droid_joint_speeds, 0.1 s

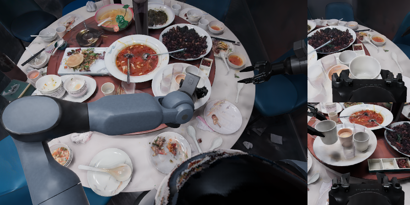R joints -147 21 120 89 49 -19 -71, 367 -527 257, 53 48 -70, 67 -74 0, 63. L joints 134 88 -107 -106 -126 10 -44, 415 -315 265, 47 -66 -58, -82 -58 0, 73. Camera 91 48 886, 45 -21 -87, -43 -90 0

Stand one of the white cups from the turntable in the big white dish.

[-0.01, 0.00, 0.01, 0.00, 0.01, 0.00, 0.00, 0.39, 0.13, 0.03, 0.10, 0.00, 0.15, -0.10, -0.01, 0.46]
